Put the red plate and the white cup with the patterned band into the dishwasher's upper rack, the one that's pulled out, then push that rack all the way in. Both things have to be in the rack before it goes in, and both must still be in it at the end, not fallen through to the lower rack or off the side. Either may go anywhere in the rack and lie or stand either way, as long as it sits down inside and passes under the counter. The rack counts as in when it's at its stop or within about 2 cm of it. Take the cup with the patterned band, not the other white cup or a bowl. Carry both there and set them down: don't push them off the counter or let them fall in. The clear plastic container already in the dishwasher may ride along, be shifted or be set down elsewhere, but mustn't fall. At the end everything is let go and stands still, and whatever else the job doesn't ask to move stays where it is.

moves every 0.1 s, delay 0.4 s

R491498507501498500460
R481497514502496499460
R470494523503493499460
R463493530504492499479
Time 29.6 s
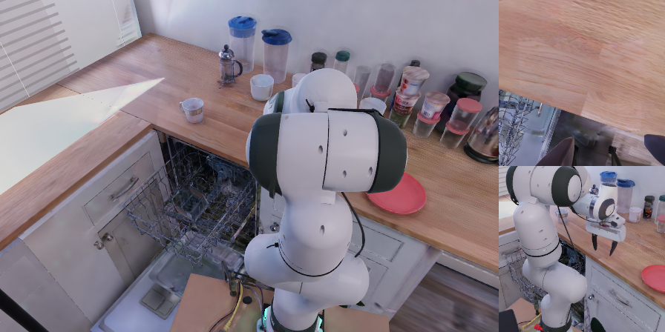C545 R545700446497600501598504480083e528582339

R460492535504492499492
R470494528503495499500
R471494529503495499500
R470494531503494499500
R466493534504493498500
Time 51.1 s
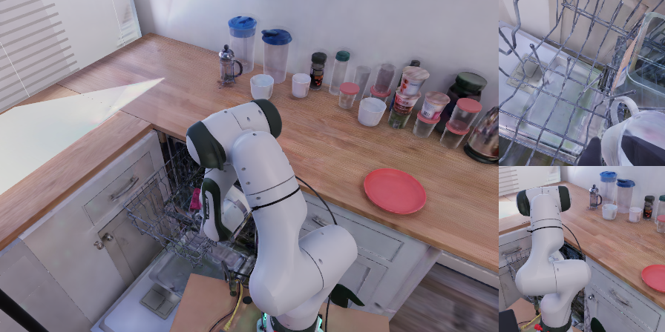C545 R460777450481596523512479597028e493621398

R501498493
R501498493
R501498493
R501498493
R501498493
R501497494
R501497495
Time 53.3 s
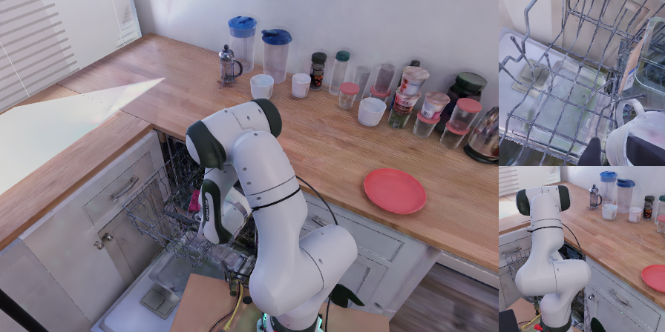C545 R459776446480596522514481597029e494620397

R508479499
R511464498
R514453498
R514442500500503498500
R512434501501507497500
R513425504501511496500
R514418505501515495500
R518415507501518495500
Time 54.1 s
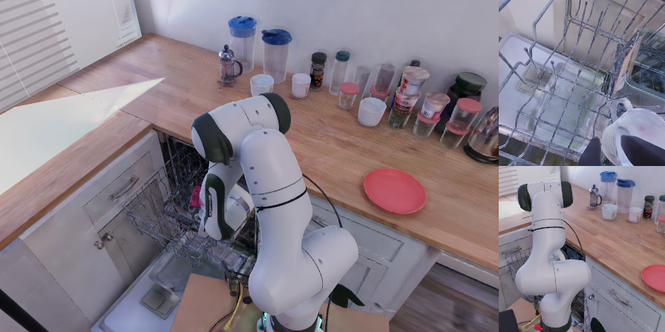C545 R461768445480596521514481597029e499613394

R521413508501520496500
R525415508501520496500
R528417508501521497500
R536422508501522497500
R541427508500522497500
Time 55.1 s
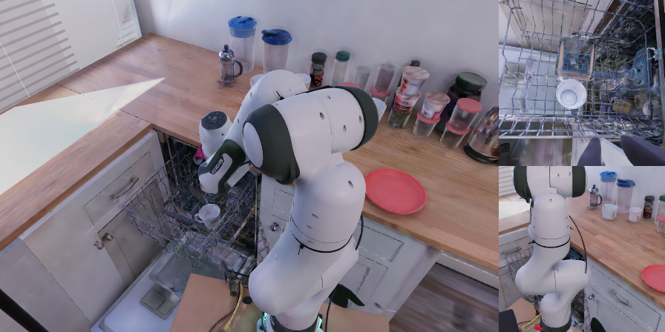C545 R481715450502596526545476586029e526584354

R534487509501511499500
R541488510501512498500
R533489510501510499500
R534489510502510499500
R536490510502511499500
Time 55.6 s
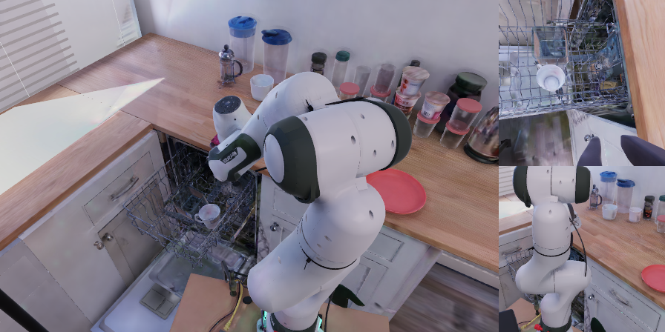C545 R497706450509596525558474577029e533582343

R542491510502512498500
R534491510501510499500
R535491508501510499500
R537491507502510499500
R542492507502511498500
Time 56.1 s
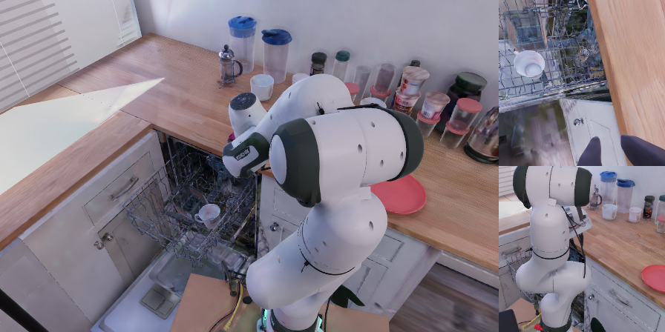C545 R512705451515596524566472570029e536582340

R534492507502509499500
R535492505502510499500
R537492503502511498500
R543492501502512498500
R535492502502510498500
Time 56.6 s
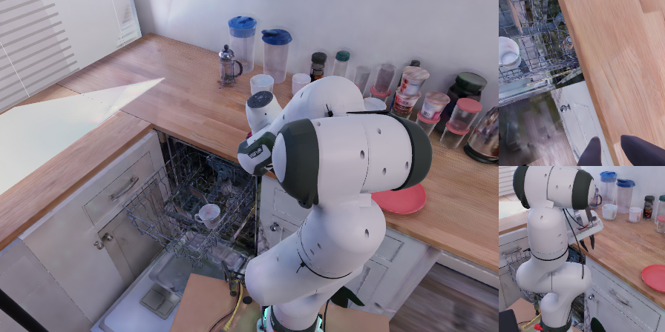C545 R527704451521595522573470562029e537583338

R536492501502510498500
R538492499502510498500
R543493497502512498500
R535493498502510499500
R536493496502510499500
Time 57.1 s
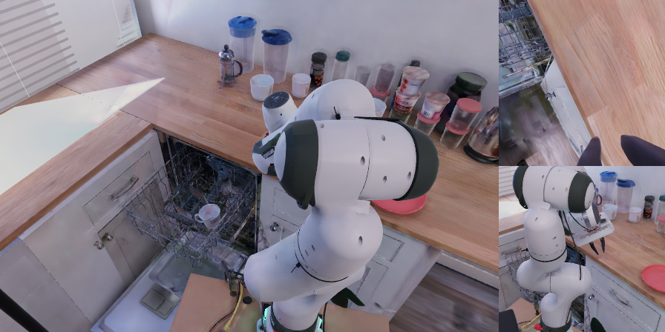C545 R542704449526595519578468553029e537583335

R537493494502510498500
R542493492502511498500
R534493495502510498500
R535493493502510498500
R537493492502510498500
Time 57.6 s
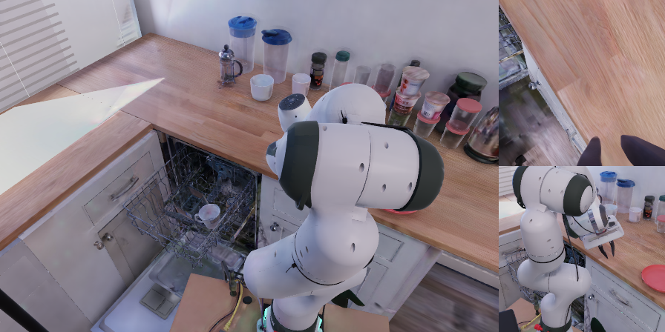C545 R556704445531594516583465544029e538583333

R542494489502511498500
R535494492502509498500
R536494492503510498500
R534493493503510498500
R534494493503509498500
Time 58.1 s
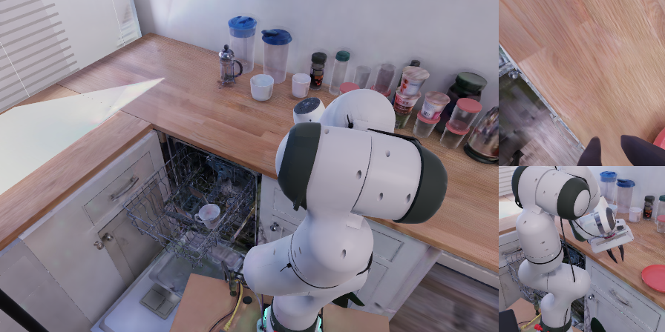C545 R570704439535593512586462534029e537583330

R530494495502508499500
R526494498502507499500
R522493500503506499500
R519493502503505499500
R517494503503505499500
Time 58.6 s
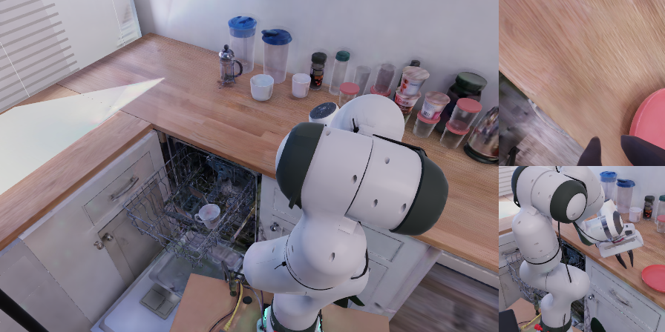C545 R582704432539592509588460525029e537583328

R515494504503504499500
R514494505503504499500
R513494506502504499500
R513494506502503500500
R512494506502503500500
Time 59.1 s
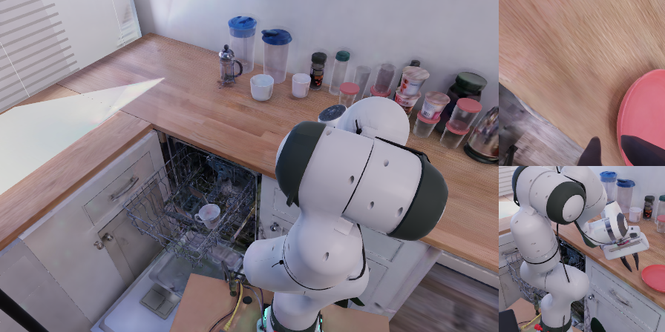C545 R589704429541591507589459520029e537583328

R511494507502502500500
R509494509502502499500
R508494510
R507494510
R507494510
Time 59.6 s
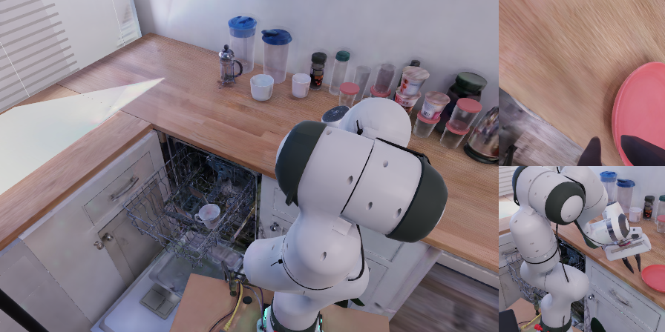C545 R591704427541591506589458517029e537583328

R507494510
R507494510
R507494510
R507494510
R506495509
R504498507
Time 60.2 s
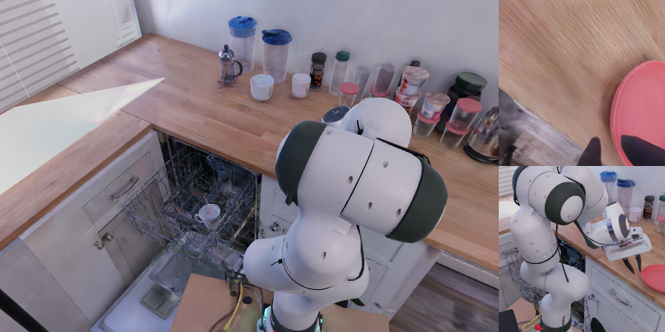C545 R591704427542591506589458517029e537583328

R501501504
R499503503
R498503502
R498503502
R498503502
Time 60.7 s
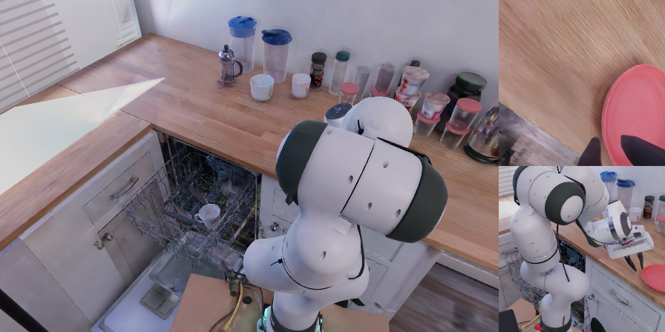C545 R594702429542590507589457515029e537583328

R498502502
R498502502
R498502502
R498502502
R498502502
R501507503
R505512503
R508516504
R510518503
R510518503
R510517503
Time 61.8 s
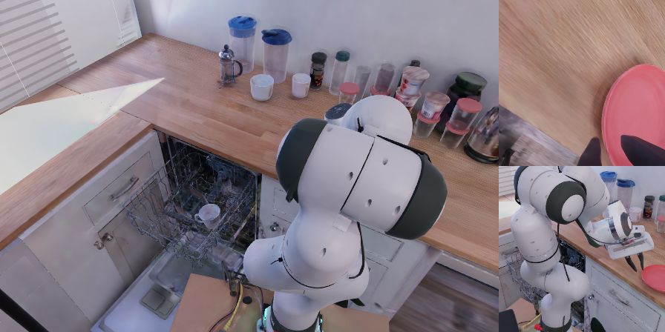C545 R594703429542590507589457515029e537583330

R510516502
R510516502
R510515502
R509514502
R507510501
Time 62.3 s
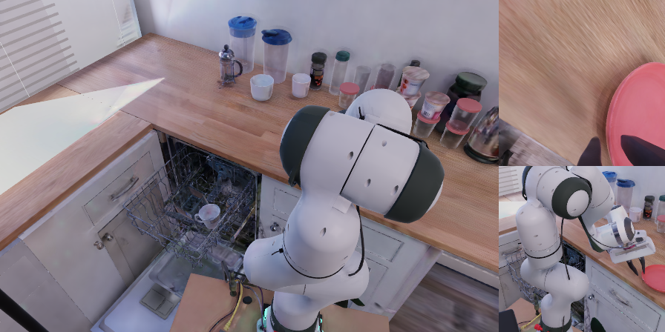C545 R596709430542590506589457516029e539583336

R505506501
R504502500501500500471
R503500500501500500471
R503500500501500500485
R501501499501500501495
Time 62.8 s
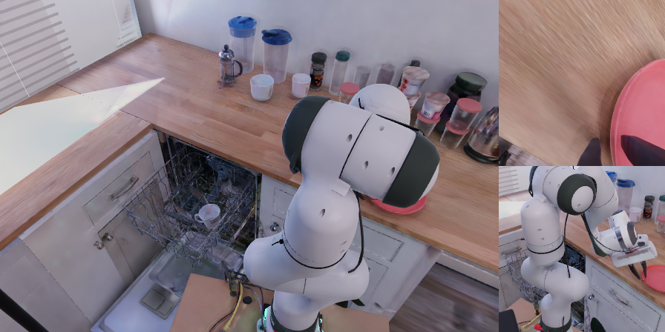C545 R599714431542590506589457516029e540583342

R501501498
R501501498
R500490497
R500480496
R490462498500497501496
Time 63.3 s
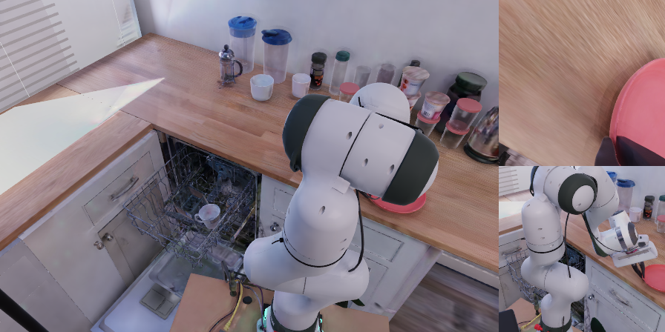C545 R599714431542590506589457515005e540583342

R480446499500495501496
R465453504499491500496
R453466508499489500496
R447483508498487501496
R457495502497490502496
R459500501497490502496
R459500503497489501496
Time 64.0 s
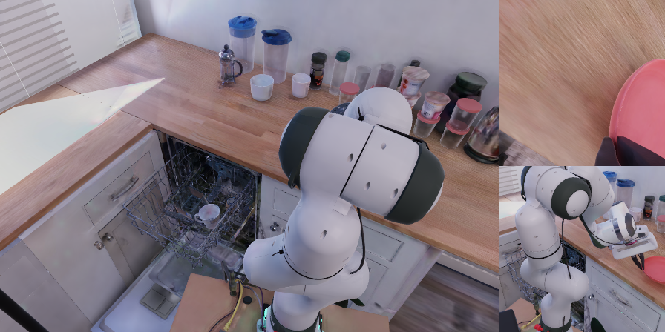C545 R594701435543589510587455519005e538583334

R453499506497487501496
R461498503498490501496
R460498504498490501496
R459498504498489501496
R454498507497488501496
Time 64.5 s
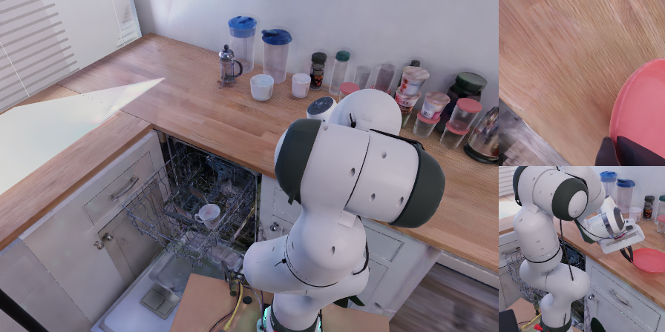C545 R581701440542589514584455529005e537583331

R462498504497490501496
R461499504497489501496
R460500504497489501496
R455500506497487501496
R463501503497490501496
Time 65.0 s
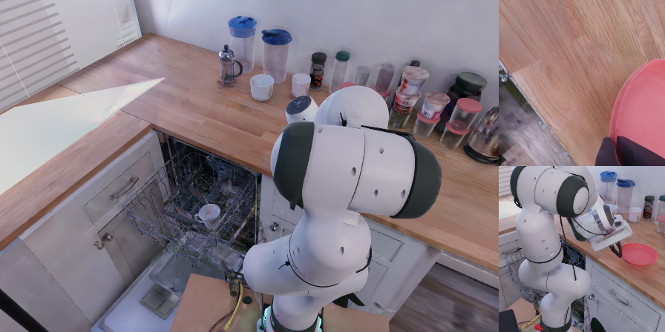C545 R566700445541589519580455540005e536583332

R462501503497489500496
R460501504497489500496
R454501505497487500496
R463501504497489501496
R461500503497489501496
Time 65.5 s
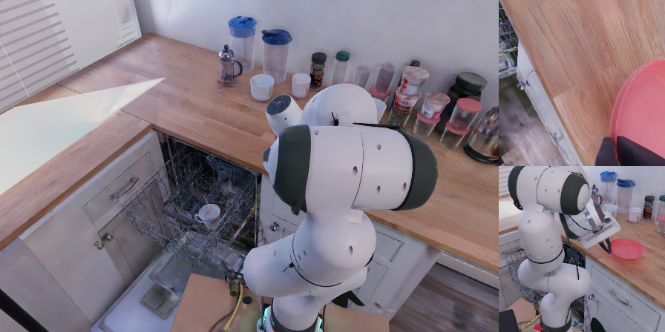C545 R552700449538589524574455550005e535583332

R460500503497488501496
R453500504497487500496
R462500503498489500496
R460500501498489500496
R459500499498488501496
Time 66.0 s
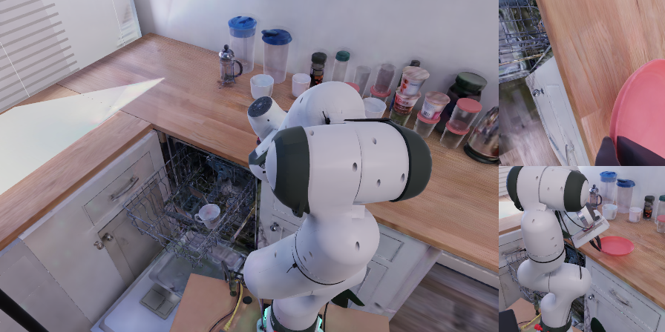C545 R538701450536589527566455560005e534583334

R453500498497487501496
R462500498497489501496
R461500496497489500496
R459500495497488500496
R454500493497487500496
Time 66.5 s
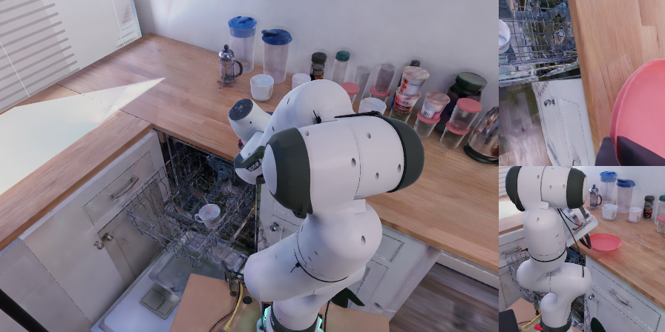C545 R523701451532589531557455569005e533582335

R462500494498490500496
R462500492498490500496
R460500490498489500496
R454500488497488500496
R463500490497490500496
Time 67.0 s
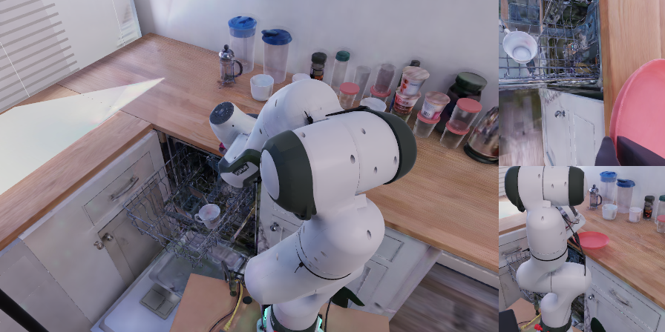C545 R508702450528590534547456576005e532582336

R462500489497489500496
R461500489497489500496
R456500487497487500496
R464500489497490500496
R463501489497489500496
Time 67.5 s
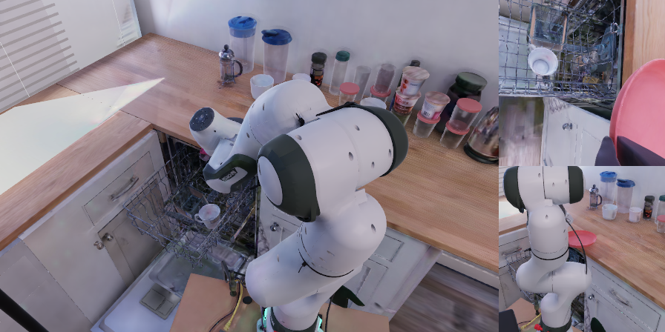C545 R493702447524589537537456582005e530582337

R461501489497489500496
R455502487497487499496
R463502489497490500496
R462506489497489500496
R462510490497488499496
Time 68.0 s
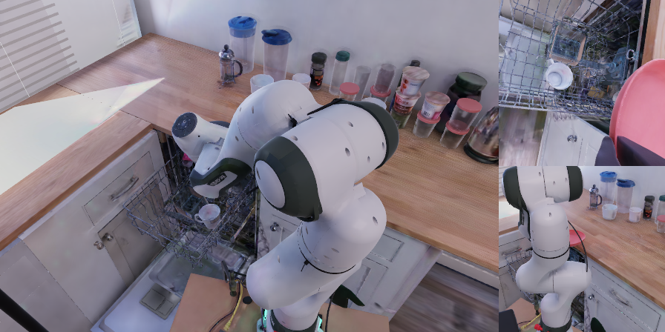C545 R480702443520590539527456586005e529582339

R460513489497487499496
R460522490498485499496
R462528491498485499496
R469529494498487499496
R472534495498488499496
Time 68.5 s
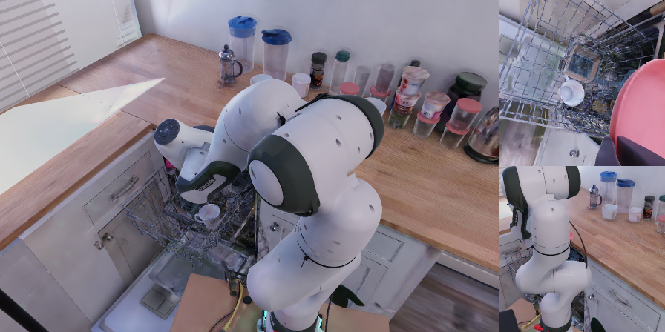C545 R466704439515590541515457589005e525583342

R473537496499488499496
R475535497499490500496
R475537496499490500496
R474538496499489500496
R475535497499490500496
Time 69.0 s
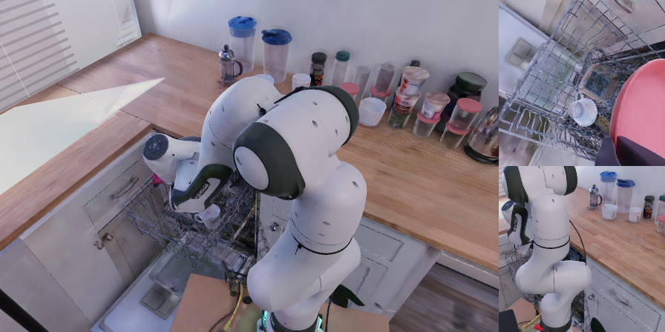C545 R454714436509591541499459591005e519584351

R475535496499490501496
R475533497499491501496
R476530497499492501496
R480523498500493501496
R482519498500494501496
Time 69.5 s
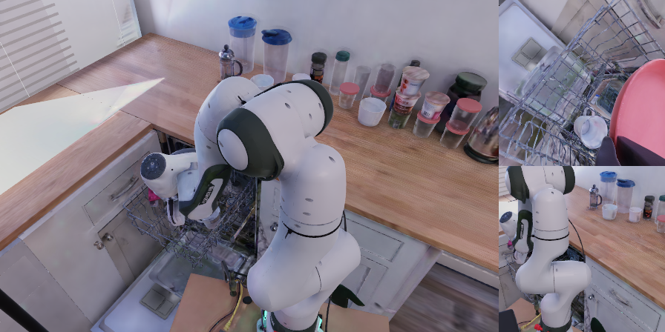C545 R446728434505591541485460590005e512588364

R485515499500495501496
R487512499500496501496
R489510500500497501496
R490508500500497501496
R491506500500497501496
